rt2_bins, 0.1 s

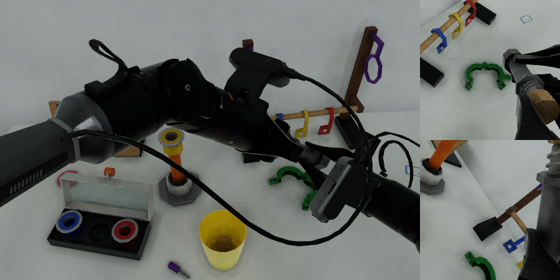R 387 -113 153, 81 56 -15, 49 -52 70, 22. L 358 -55 217, 35 -62 -70, -76 -63 17, 24. Camera 10 33 579, 70 2 -71, -1 -100 -4

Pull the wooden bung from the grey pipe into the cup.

0 128 128 128 128 128 128 255 127 131 133 128 125 131 255
